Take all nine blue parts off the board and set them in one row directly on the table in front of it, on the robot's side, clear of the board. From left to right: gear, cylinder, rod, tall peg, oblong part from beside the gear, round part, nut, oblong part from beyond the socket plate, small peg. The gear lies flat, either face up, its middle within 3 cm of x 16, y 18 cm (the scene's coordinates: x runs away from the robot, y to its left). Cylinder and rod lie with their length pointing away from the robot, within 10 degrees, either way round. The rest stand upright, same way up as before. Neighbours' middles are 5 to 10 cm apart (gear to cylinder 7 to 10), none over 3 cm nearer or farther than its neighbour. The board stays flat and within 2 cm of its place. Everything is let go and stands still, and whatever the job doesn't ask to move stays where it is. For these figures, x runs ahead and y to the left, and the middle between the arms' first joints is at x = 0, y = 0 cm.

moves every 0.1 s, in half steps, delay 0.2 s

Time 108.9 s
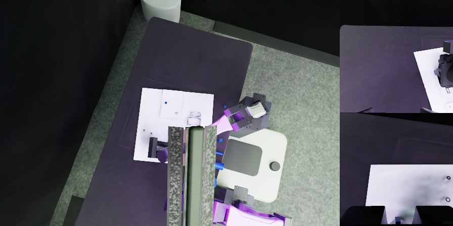C579 R485825267430571508510499600006 L502782220430568521527497596074

R502486500
R502470500
R502440500
R502412500
R533398521
R563394545502496498495
R607416577503494495495
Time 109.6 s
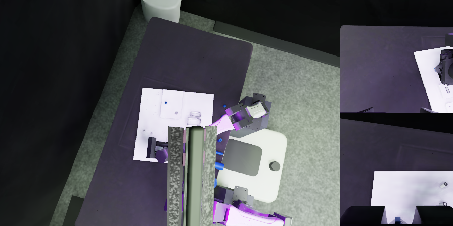C579 R483818266429570507510500600006 L502782220430568521527497596074

R626432595503494495495
R633454602502494498495
R626470595500492502495
R620480588499492504495
R617482585497494507495
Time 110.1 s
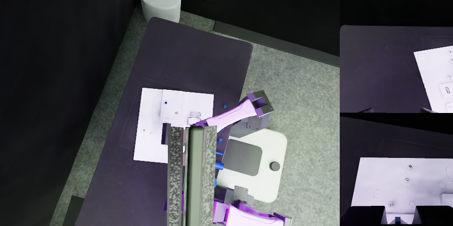C579 R506806284432573507508498600006 L502782220430568521527497596074

R615478583497496507495
R615478583498498509495
R615482585499500506495
R621490586501502504495
R626498589502506500495
